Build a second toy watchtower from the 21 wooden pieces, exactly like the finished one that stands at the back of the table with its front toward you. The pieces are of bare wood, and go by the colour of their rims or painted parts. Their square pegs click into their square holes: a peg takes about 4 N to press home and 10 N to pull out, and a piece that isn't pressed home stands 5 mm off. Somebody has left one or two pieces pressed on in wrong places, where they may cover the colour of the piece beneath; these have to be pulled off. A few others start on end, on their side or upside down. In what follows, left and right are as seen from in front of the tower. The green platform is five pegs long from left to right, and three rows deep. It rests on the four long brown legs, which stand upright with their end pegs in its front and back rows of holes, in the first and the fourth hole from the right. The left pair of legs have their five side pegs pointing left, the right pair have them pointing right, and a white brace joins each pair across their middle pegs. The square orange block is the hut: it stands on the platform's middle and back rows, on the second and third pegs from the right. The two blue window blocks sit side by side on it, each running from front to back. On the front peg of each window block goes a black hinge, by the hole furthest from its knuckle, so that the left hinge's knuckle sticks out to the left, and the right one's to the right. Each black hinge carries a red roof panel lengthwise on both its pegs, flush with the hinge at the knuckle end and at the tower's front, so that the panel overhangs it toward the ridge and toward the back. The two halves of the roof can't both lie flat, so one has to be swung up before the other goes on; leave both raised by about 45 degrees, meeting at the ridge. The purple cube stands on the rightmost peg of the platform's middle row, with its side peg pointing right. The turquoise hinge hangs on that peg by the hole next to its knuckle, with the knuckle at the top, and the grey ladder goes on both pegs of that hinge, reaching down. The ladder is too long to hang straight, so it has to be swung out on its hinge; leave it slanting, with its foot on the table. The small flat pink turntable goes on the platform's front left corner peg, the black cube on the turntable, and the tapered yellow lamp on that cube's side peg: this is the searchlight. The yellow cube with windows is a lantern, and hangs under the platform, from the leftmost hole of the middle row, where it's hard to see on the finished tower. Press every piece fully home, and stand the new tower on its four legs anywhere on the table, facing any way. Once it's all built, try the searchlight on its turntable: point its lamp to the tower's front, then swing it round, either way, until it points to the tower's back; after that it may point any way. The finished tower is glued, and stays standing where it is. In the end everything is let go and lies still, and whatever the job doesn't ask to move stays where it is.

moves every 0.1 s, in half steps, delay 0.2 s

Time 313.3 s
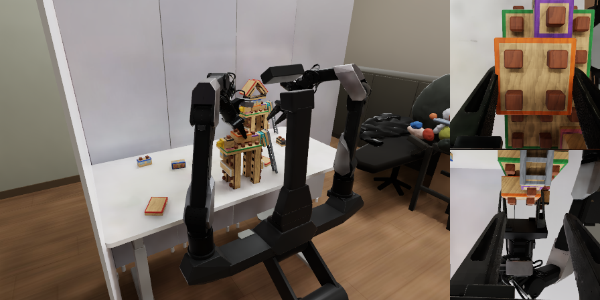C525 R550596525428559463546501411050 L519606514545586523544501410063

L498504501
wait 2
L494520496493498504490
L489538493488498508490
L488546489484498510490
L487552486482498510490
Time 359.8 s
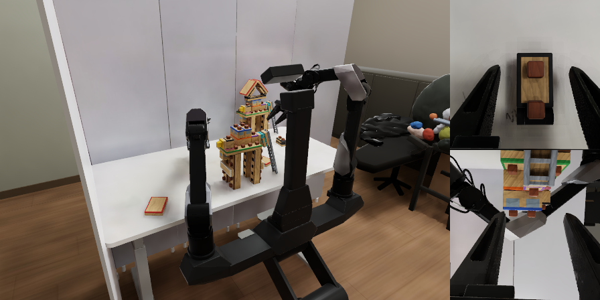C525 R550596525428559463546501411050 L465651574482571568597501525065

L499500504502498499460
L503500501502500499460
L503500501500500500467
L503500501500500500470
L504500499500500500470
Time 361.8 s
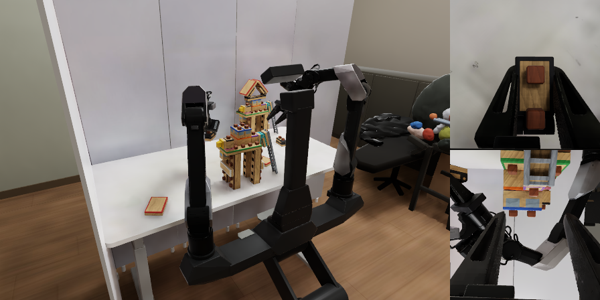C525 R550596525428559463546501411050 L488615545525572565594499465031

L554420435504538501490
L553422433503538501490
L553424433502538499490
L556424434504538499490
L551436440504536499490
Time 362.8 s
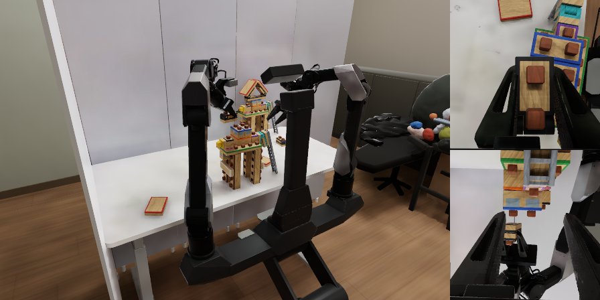C525 R550596525428559463546501411050 L510585515557571541558500418031

L523490473500516500490
L515490482501510497490
L511502490501506497490
L508510493
L509514490500506500490
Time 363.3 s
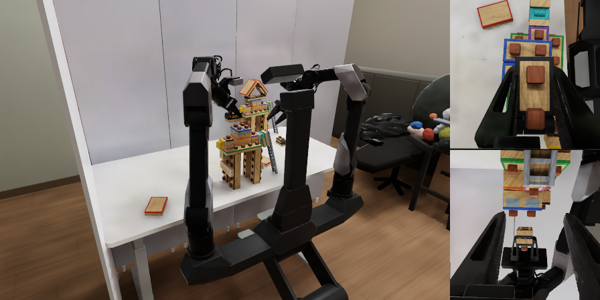C525 R550596525428559463546501411050 L515584509562571534548500412031

L509512489
L508514491
L508514491500504500490
L506508492
L504502494
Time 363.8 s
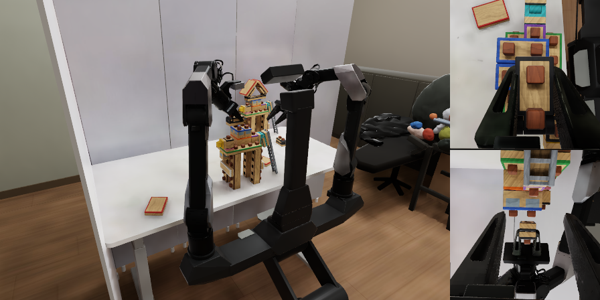C525 R550596525428559463546501411050 L516587508563571532546500411031

L503498497
L504498499
L504498499
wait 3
L500502500501502497490
L498506501
L496508501
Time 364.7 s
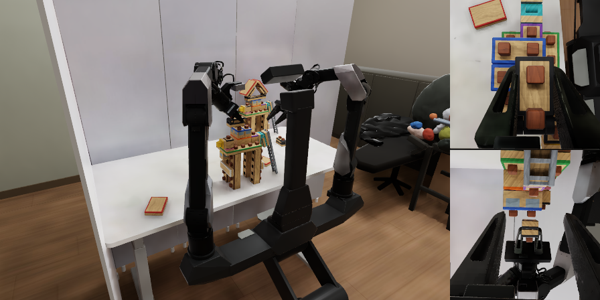C525 R550596525428559463546501411050 L517588508564570531544500410031

L498504501
L498506501
L498510501
L498512501
L498510501
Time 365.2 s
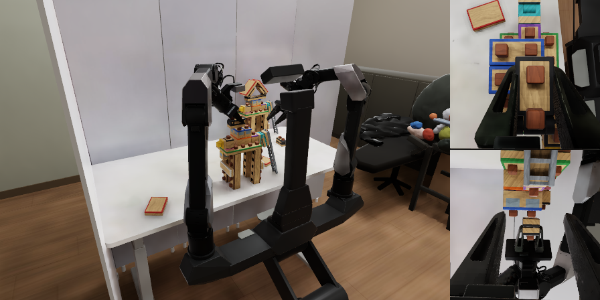C525 R550596525428559463546501411050 L517589507564570531543500410031

L496508501
L496506501
L496504501
L498504501
L498504501
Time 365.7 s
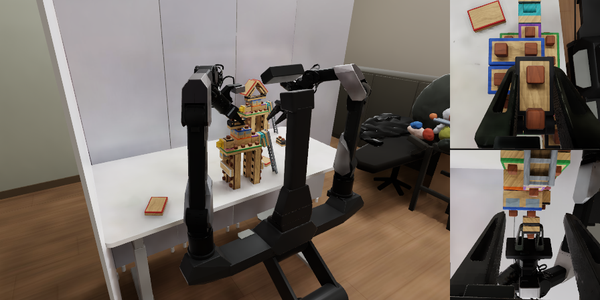C525 R550596525428559463546501411050 L517590507565569532543501410031

L498504501
hold
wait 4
L497510499498500501490
L497520499495500504490
L497520499495498504490
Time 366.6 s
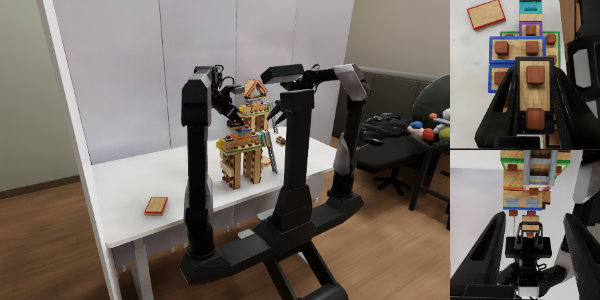C525 R550596525428559463546501411050 L517591508564570531543501410031

L497522499495498504490
L495528498491498505490
L492534496489498506490
L492536494487498506490
L491540492484498508490
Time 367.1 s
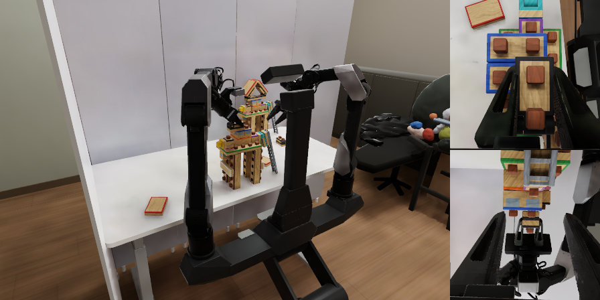C525 R550596525428559463546501411050 L517592508564570531543500410031

L492540494484498508490
L492540494484498508490
L494528496489498506490
L497518497493498504490
L499508498498500501490
L502496499502500499490
L502496499
L502494499
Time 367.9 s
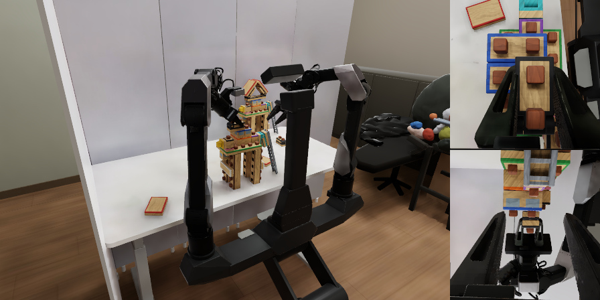C525 R550596525428559463546501411050 L517592508565570532543501410031

L500494500
hold
hold
hold
hold
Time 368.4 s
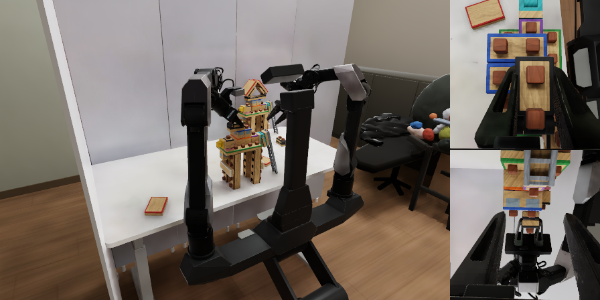C525 R550596525428559463546501411050 L517592508565570531543500410031

R508512523513492495512 L502502499
R517526545526484489512 L503508501
R518536564528486484508 L502506499500502500521
R517542568528486484500 L500506500498502501521
R517542568528484484500 L500502500500500500518
R518542566528484484500
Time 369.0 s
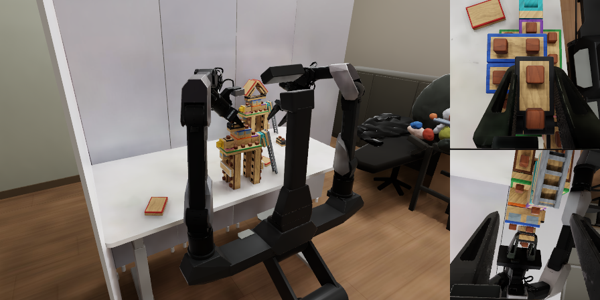C525 R554600532436570468557515419062 L517593507565570531543500410040

R518542566528484484500 L483478493
R518540564527484487500 L467458484500498500500
R518538564527484487500 L449462480504490499511
R519540563529484486500 L441480476506484498511
R519536557527486487500 L440514466502478499526
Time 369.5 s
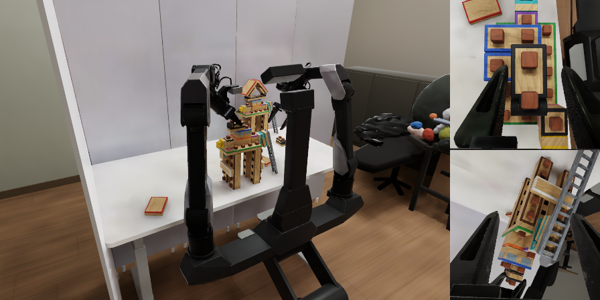C525 R558608547449584480571528436062 L513589505564570531544499410052

R515530550524488490500 L441532463502476499521
R512524542518490492500 L450538464502480499512
R514524540518490492500 L450540466501480497516
R514526540520488491500 L449544467501478497515
R514526540520488491500 L445548464501476497509
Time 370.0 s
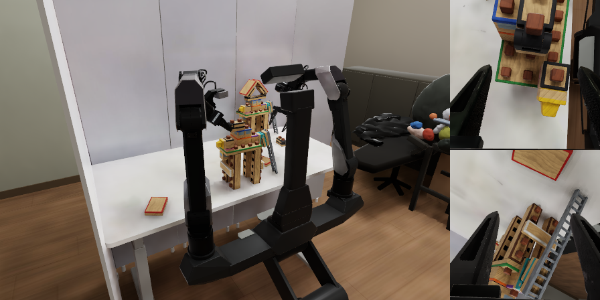C525 R562615560459591494581534453062 L500593498559569542557501418083

R508518525511494494500 L466530476502484499500
R509518526511494494500 L466530476500484500500
R512520534516490492500 L457538474502482499500
R514526542520488491500 L448548465501476497500
R510518524513494494500 L465530478502484499500
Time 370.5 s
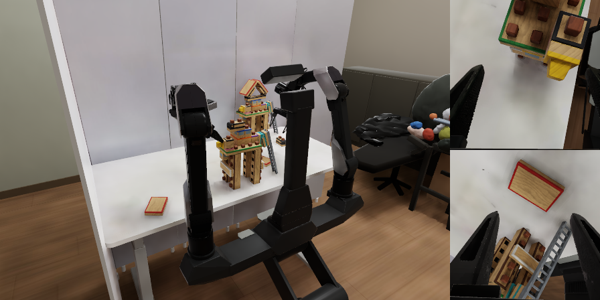C525 R565620567464593505587535466062 L490602492553567552569502428094

R510518524511494494500 L466530476502484499500
R514518533517490494500 L457538474504482499500
R516524541521488493500 L447550463499476498500
R510518524513494494500 L465532478499484498500
R510516524513494494500 L465530478501482497500
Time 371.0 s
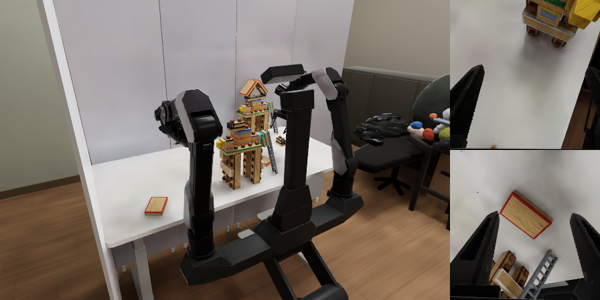C525 R567624575469594516592534480062 L480611485545566560579502439094

R511520532516490492500 L456536475504480499500
R515524539520488491500 L447548463500474500500
R510518524511494494500 L466532476499484498500
R512518523511494496500 L467532477501484497500
R514520533517490494500 L457538472501480497500
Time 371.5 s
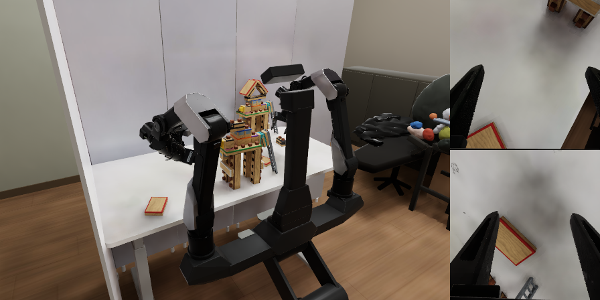C525 R569628583472592527595531492062 L470619479536565567587502451094

R517524538520490491500 L446550466499474496500
R511516526513494494500 L465532478501482497500
R510518524511494494500 L467532477501484497500
R514520533517490494500 L459540472502482499500
R517526538520488491500 L448550465501474496500
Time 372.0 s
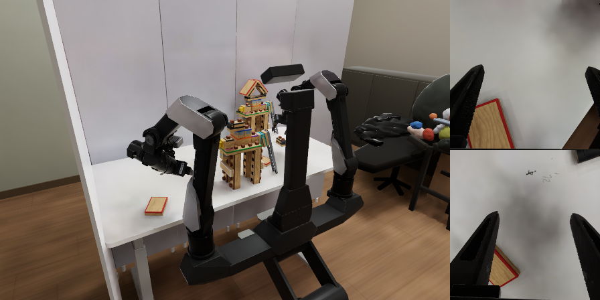C525 R572632590474589537596526504062 L461627473527564572593502464094

R514520523513494494500 L467532477501482496500
R512520523511494494500 L467532477501484496500
R514520533516490492500 L457538472502482499500
R516526541520490491500 L448550465501476496500
R512520523511496494500 L469532477501484496500
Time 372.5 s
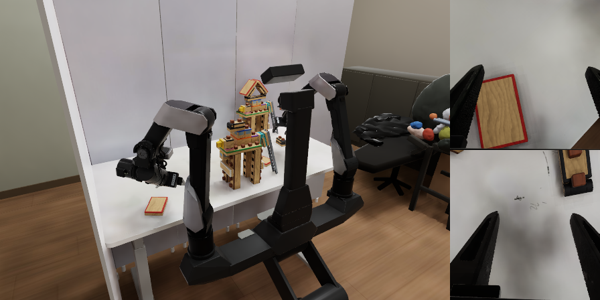C525 R574635597475584548597520516062 L451635467516562576597502477094

R513522521511494494500 L471530476501484497500
R512520528514490493500 L464532474502482499500
R516522528514492493500 L463538472503482497500
R514520523511496494500 L471532478503486497500
R511516515507498496500 L482522485501490497500
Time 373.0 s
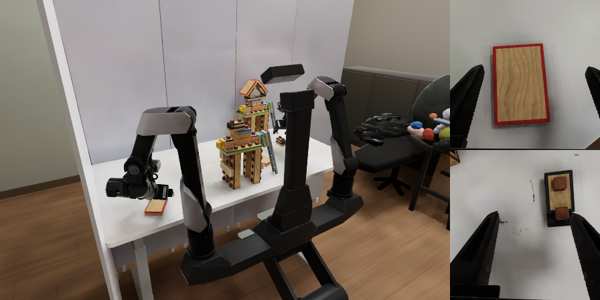C525 R576639604475578557596511527062 L442643461506561579600501492094

R508514516507496496500 L492510494
R508514518509494497500
R510516518509496497500
R511516515507496496500
R507514514505496496500
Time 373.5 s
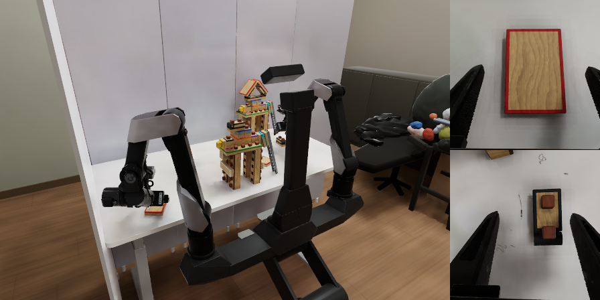C525 R578641609475574563595506531062 L438647459502561579600500497094

R507512514505496496500
R506514513505496496500
R506512511506498498500
R504510505
R504506501
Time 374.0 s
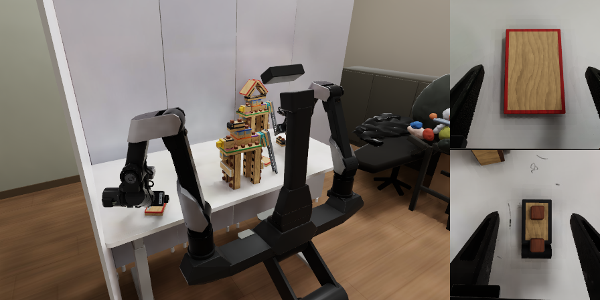C525 R579643613475570566594501535062 L439647459502561579600500497094

R503504501
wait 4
L501514497
L503530497
L506538498
L504538501
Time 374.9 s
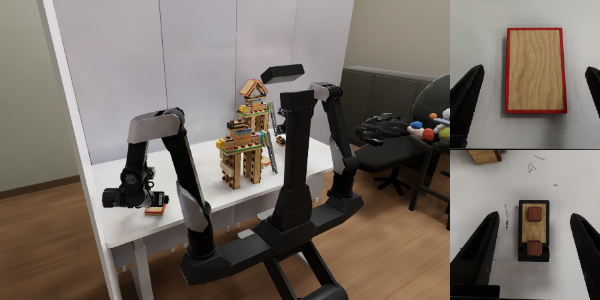C525 R580644613475570567594500535062 L438648459501561580600501498094

L504528501
L504522501
L504512501499500498460
L503506501499500498460
L503502501499500498460
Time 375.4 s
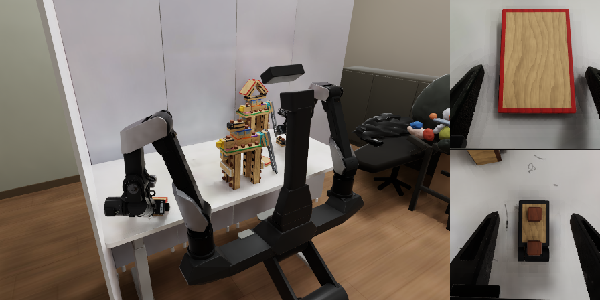C525 R580644613475570567594500535062 L439655458501561580600501498088

L501500502500502500460
L501500502500502500460
L500500500500502500460
L511464507500508500490
L518428515500514500490
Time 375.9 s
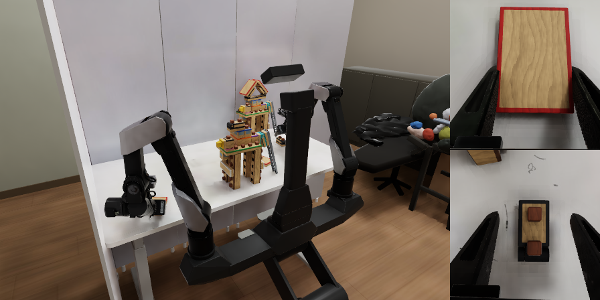C525 R580644613475570567594500535062 L439655458501561580600500499063

L524404526500522506490
L532400531501528508490
L544400536500534506490
L547400539500538506490
L552400541502538506490
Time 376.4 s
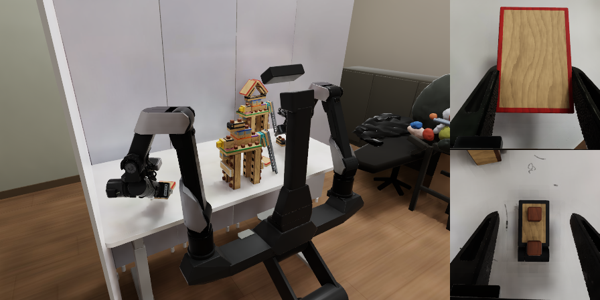C525 R580644613475570567594500535062 L447638463516560578599496483063

L557400542502538506490
L561402543502538506490
L563404542502538506490
L567406541502538506490
L569406542504538505490
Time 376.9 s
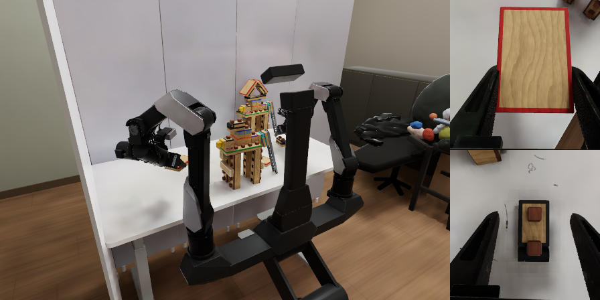C525 R580644613475570567594500535062 L461615473538560570589497454063

L575410540504538505490
L577412541504538505490
L583418539504538505490
L587422538505536502490
L582442531503530501490
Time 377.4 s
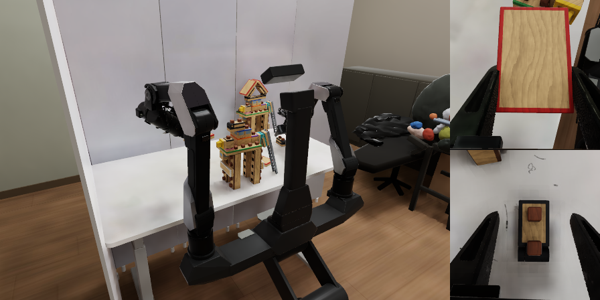C525 R580644613475570567594500535062 L478595482556561556572498430063

L576458525503524503490
L571464522505522502490
L545476514505514502490
L547484514504512501490
L560484515503512501490
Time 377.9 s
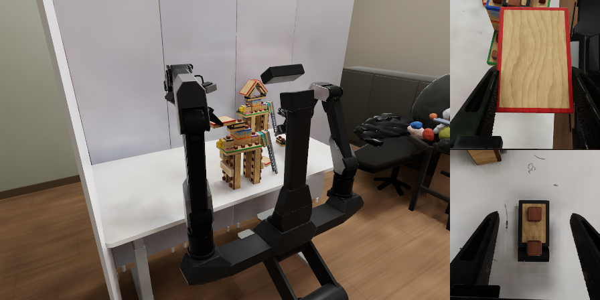C525 R580644613475570567594500535062 L496583488566561544557499418063

L571482516504516501490
L550484510504512501490
L541490507503510501490
L539490508503508501490
L539490510502508499490
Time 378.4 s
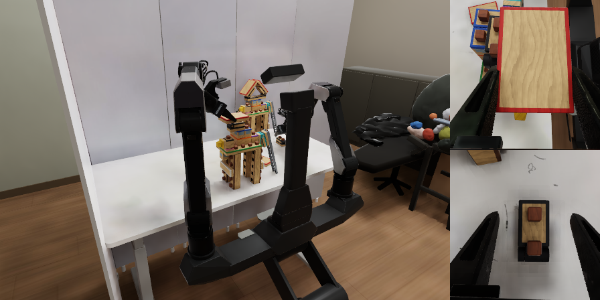C525 R580644613475570567594500535062 L508581491569561539550499413063

L532492508502506499490
L525494506
L521494506504504501490
L518494504
L516494505
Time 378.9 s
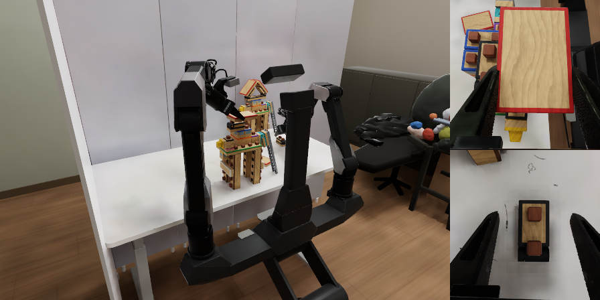C525 R580644613475570567594500535062 L515580493570561536546499411063

L516494503500504500490
L516494505
L510496503
L504496501
L502496499
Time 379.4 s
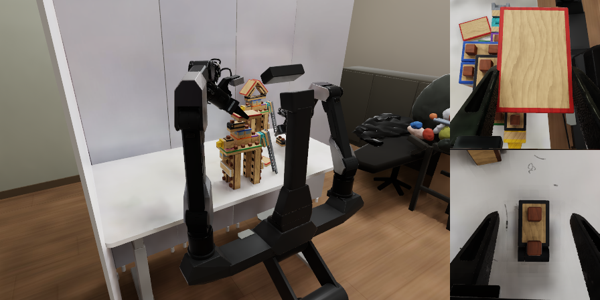C525 R580644613475570567594500535062 L519579494571561535544499410063

L500496500
L501496502
hold
hold
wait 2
L489504518
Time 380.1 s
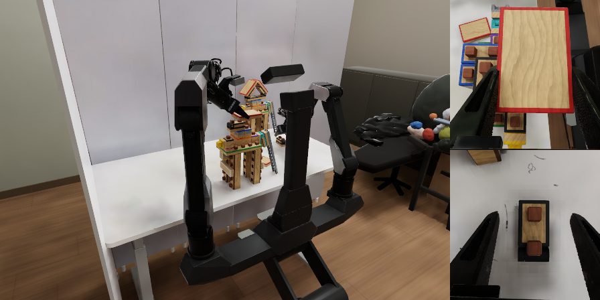C525 R580644613475570567594500535062 L519579494571561535544499410063

L479508539
L471512552
L473514551
L479508537
L483506529
L486504526
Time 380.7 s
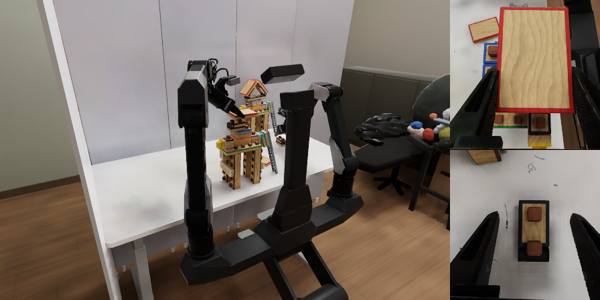C525 R580644613475570567594500535062 L515581503571561534544500410063

L487502524
L489502518
L491504516
L491502516
L493502511
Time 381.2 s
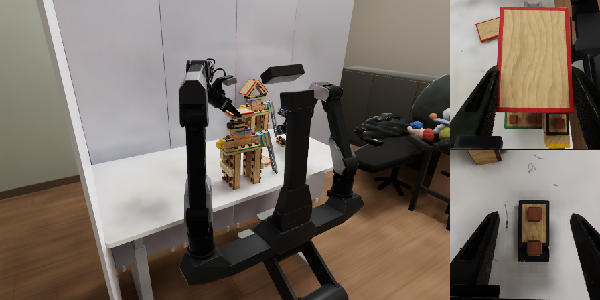C525 R580644613475570567594500535062 L513581508571561535544500410063

L495508504
L496512499
L497510499
L497504499
hold
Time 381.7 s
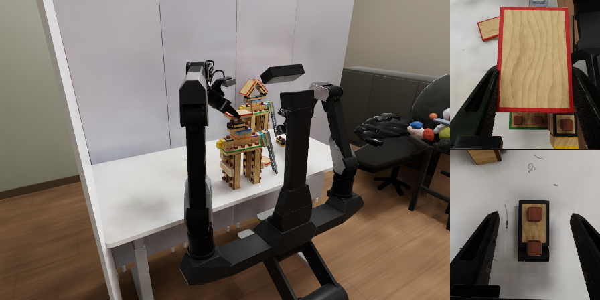C525 R580644613475570567594500535062 L512583509571561534544499410063

hold
L496500501501500497490
L496500499
L496500499
hold
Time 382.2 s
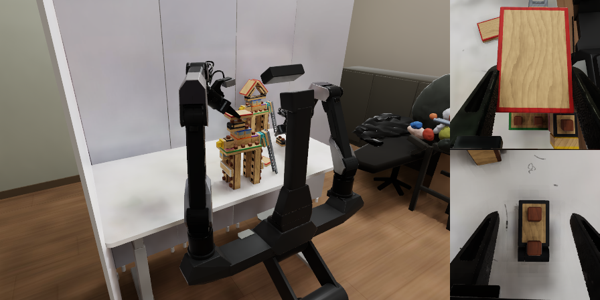C525 R580644613475570567594500535062 L512583509572561535544499410063

L498504501
L498510501
L500512500
L500510500
L500506500
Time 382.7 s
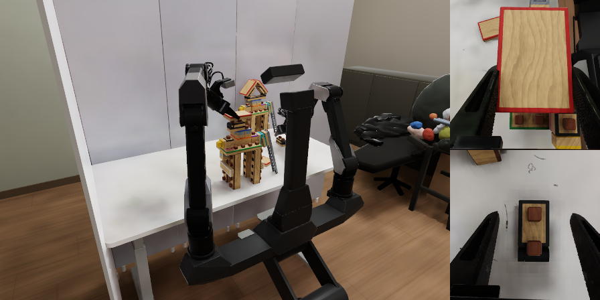C525 R580644613475570567594500535062 L511585509572561535544500410063

hold
hold
hold
hold
L498512501497500503490
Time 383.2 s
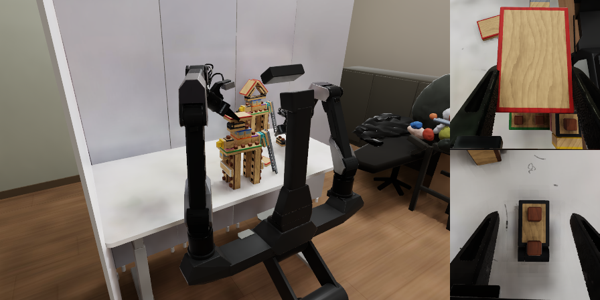C525 R580644613475570567594500535062 L512586509572561535544499410063

L496522499493498504490
L494528500491498505490
L493532498491498505490
L491540499487496506490
L490550497484496508490
L489554498480496509490
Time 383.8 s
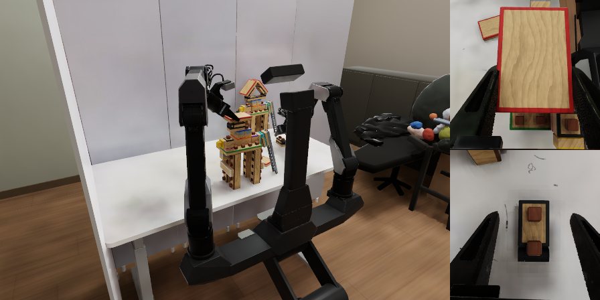C525 R580644613475570567594500535062 L511586509571560535544501410063

L486556496479496512490
L486554496479496512490
L486554496479496512490
L490538497486496507490
L495520498491498505490
L497506499496500501490
L501492497502500499490
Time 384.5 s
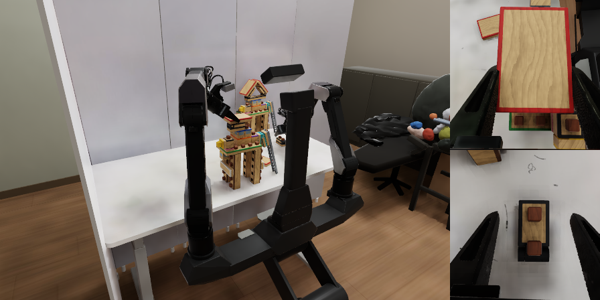C525 R580644613475570567594500535062 L511587509571560535544500410063

L501492497
L502492499
L500496500
hold
hold
